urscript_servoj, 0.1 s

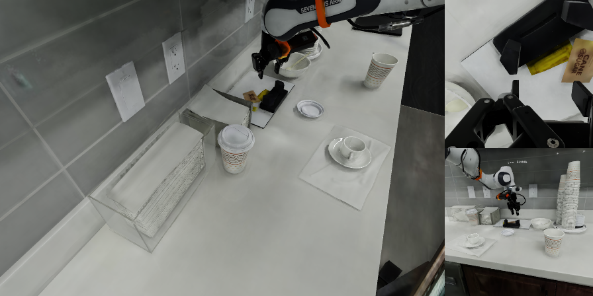R joints 3 45 -5 -70 -5 122 19, 775 -34 95, 9 -13 -99, 28 95 -10, 60. Camera 271 601 576, 51 -43 -74, -64 -77 1
servoj([0.0449, 0.7773, -0.0801, -1.2271, -0.0823, 2.1227, 0.3283])
rq_move(80)

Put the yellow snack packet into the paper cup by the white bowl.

servoj([0.0656, 0.8209, -0.0753, -1.1822, -0.0606, 2.1610, 0.4274])
rq_move(79)
